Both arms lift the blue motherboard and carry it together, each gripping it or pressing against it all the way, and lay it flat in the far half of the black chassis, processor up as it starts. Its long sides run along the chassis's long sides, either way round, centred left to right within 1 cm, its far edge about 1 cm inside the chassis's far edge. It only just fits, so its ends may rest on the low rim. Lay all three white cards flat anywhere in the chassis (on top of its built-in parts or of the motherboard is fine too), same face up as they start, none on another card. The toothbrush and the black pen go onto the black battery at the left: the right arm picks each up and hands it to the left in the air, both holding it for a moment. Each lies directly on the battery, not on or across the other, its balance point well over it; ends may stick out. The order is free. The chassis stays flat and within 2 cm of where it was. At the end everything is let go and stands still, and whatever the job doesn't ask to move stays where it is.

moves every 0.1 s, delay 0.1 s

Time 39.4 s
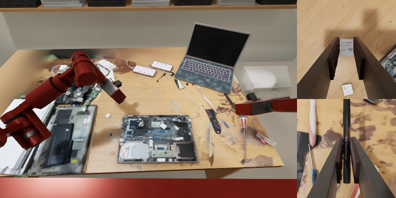C551 R600637346488582557598500520009e653601259 L465639354524594523566502425018e396595302 E500552

L539504425499531499490e510516490
L523501449500520498490e506511493
L508501480500508499490e502504497
L501500497
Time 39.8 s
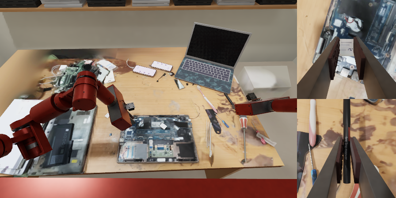C551 R600637346488582557598500520009e653601259 L480641328533594512533500406018e400601299 E500552

hold
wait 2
L501506500
L502512500
L501508500e511515488
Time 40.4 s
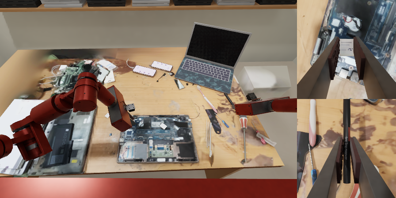C551 R600637346488582557598500520009e653601259 L480642327533594511533500406018e400602298 E500552

L500505500e513517486
L501506499
L500504499500500500516
L500501500500500500516
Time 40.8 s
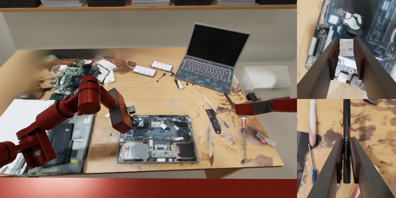C551 R600637346488582557598500520009e653601259 L480645327532594511533500405021e403607294 E500552

L500500500500500500509
hold
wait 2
L500489500
L500479500
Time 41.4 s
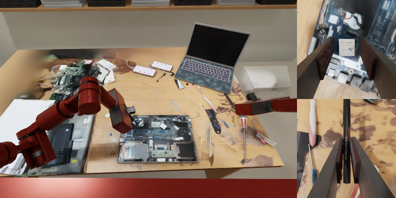C551 R600637346488582557598500520009e653601259 L480645327532594511533500405033e404607294 E500552

L501474501500492500500e518497501
L500471501500484500500e524499499
L501483500500490500500
L501496500
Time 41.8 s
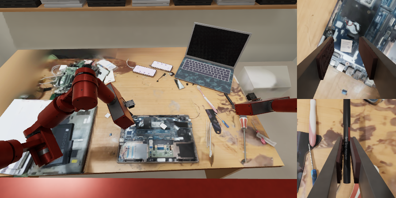C551 R600637346488582557598500520009e653601259 L480635327530594515545500411033e409605295 E500552

hold
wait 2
L496501503501498500500e494500500
L485505509501492500500e481498503
L471509517500486501500e466494507
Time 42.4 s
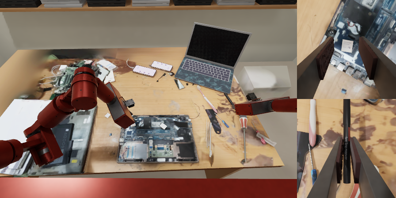C551 R600637346488582557598500520009e653601259 L478635328530594517549500413033e407604296 E500552

L459511522500482501500e454488508
L452510524500479500500e447485506
L449508522500479500500e447481504
L452506519500481500500e452480501
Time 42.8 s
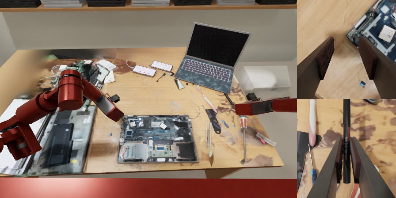C551 R600637346488582557598500520009e653601259 L461639338523594525572500430033e389600298 E500552

L461504514500484500500e463483499
L476502507500490500500e477489499
L491500502500497500500e491495499
L498500501
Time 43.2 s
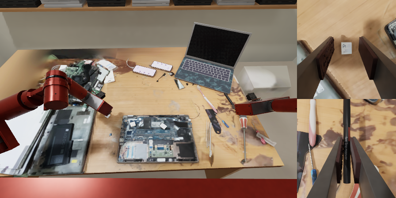C551 R600637346488582557598500520009e653601259 L447641343518594529584500446033e375594299 E500552

hold
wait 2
L500505499
L500512499
L499514498e508523487
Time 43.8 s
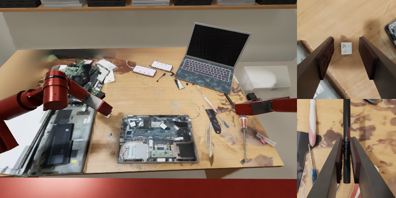C551 R600637346488582557598500520009e653601259 L447642343519594529584500445033e375595298 E500552

L499514498e511527485
L500515498
L500509499
L500506499e509515490
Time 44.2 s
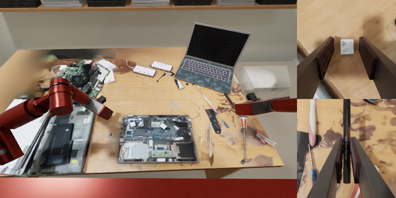C551 R600637346488582557598500520009e653601259 L447648342518594529584500445033e377602293 E500552

L500506500e512519488
L501504499500499500467
L501501499500500500467
L500500500500500500484
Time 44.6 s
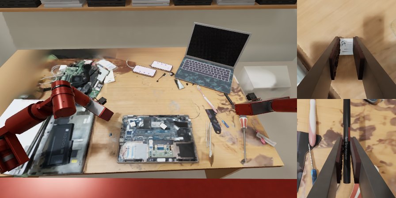C551 R600637346488582557598500520009e653601259 L446650342518594529584501446016e380606290 E500552

L500500500500500500485
L500500500500500500485
L500500500500500500485
L500486500
L500472500
L520468495500508500490
